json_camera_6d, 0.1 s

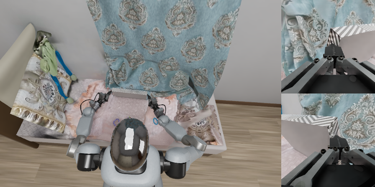R 66 14 1419, -45 -75 49, 89 -35 27, 0. L -276 -25 1426, 62 -66 44, 79 53 -32, 0. Camera 1390, 3 -54 -84
{"right": {"position": [0.066, 0.014, 1.419], "rotation": [0.030, -0.556, -0.831, 0.895, -0.355, 0.270], "gripper": 0.000}, "left": {"position": [-0.276, -0.025, 1.426], "rotation": [0.023, -0.541, -0.841, 0.788, 0.527, -0.317], "gripper": 0.000}}

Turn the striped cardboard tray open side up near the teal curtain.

{"right": {"position": [0.057, 0.051, 1.412], "rotation": [0.044, -0.630, -0.775, 0.886, -0.334, 0.322], "gripper": 0.000}, "left": {"position": [-0.269, 0.015, 1.420], "rotation": [0.033, -0.624, -0.780, 0.773, 0.511, -0.376], "gripper": 0.000}}
